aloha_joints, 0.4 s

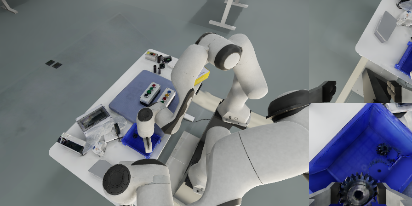R joints 33 37 20 -112 -25 147 73, 366 243 72, 4 1 -100, 67 -74 2, 48. L joints 22 -31 27 -155 17 126 51, 237 533 283, 0 0 -100, 51 -86 0, 75. Camera 116 553 995, 30 -49 -82, -86 -52 0
[0.391, -0.534, 0.479, -2.704, 0.294, 2.202, 0.894, 0.97, 0.571, 0.646, 0.353, -1.963, -0.431, 2.559, 1.271, 0.61]

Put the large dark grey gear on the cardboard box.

[0.391, -0.534, 0.479, -2.704, 0.294, 2.202, 0.894, 1.00, 0.552, 0.646, 0.379, -1.959, -0.398, 2.534, 1.237, 0.54]
